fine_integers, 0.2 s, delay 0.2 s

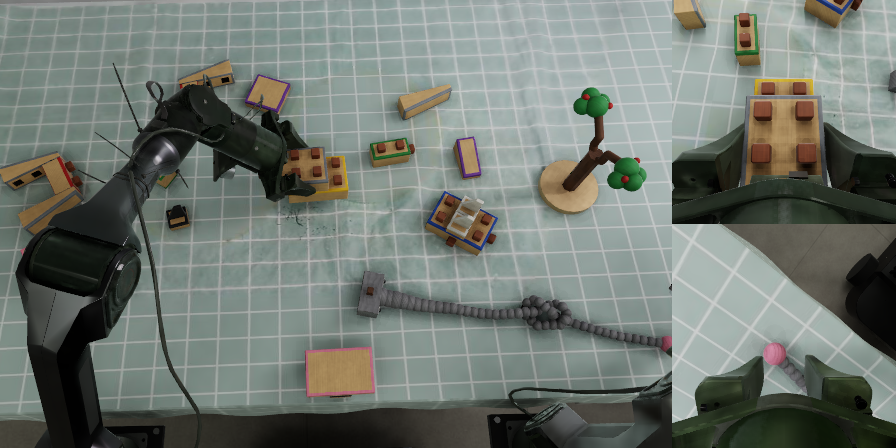R 131 -507 62, 0 0 -100, -61 80 0, 35. L 415 25 74, 1 -63 -77, -100 -7 4, 63. Camera 3 -12 856, 38 -1 -93, -3 -100 0
13108,-50661,6220,10043,-29736,34,3534,41509,2520,7383,18959,-17432,6362,6323

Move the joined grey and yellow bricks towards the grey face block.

13128,-50682,6221,10037,-29751,41,3547,35646,2924,7701,18165,-18067,6606,2226
